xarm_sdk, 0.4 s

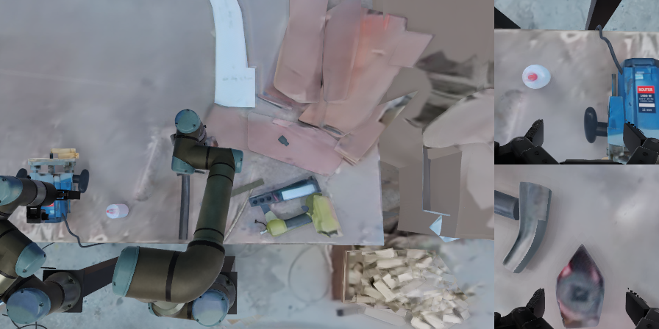R 589 -239 83, 0 0 -100, 95 33 0, 87. L 365 196 247, 0 0 -100, -1 100 0, 87. Camera 315 -424 1397, 14 0 -99, 1 -100 0
right.set_servo_cartesian([588.8, -238.6, 82.6, -179.8, 0.2, 109.1])
right.set_gripper_position(846)
left.set_servo_cartesian([365.0, 196.4, 247.3, 179.8, 0.1, -179.7])
left.set_gripper_position(845)

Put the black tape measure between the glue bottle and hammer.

right.set_servo_cartesian([591.4, -243.7, 81.4, -179.8, 0.2, 109.7])
right.set_gripper_position(850)
left.set_servo_cartesian([365.0, 196.4, 247.2, 179.9, 0.1, -179.7])
left.set_gripper_position(846)
